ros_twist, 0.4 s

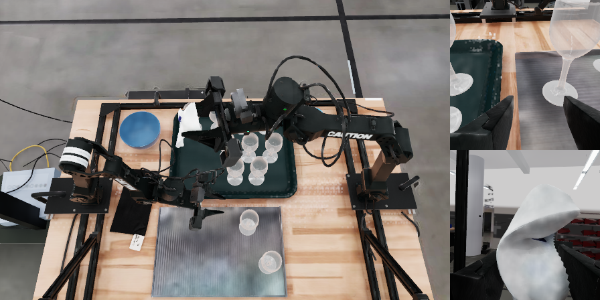R -10 84 537, -23 94 26, 97 22 5, 39. L -49 28 85, -10 -93 -34, -99 11 0, 40. Camera -302 4 1047, 42 1 -91, -1 -100 -1

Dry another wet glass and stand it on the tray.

right_twist: {linear: {x: 0.000, y: 0.000, z: 0.000}, angular: {x: 0.00, y: 0.00, z: 0.00}}
right_gripper: {position: 0.035}
left_twist: {linear: {x: -0.062, y: -0.007, z: -0.019}, angular: {x: 0.00, y: 0.00, z: -0.14}}
left_gripper: {position: 0.040}
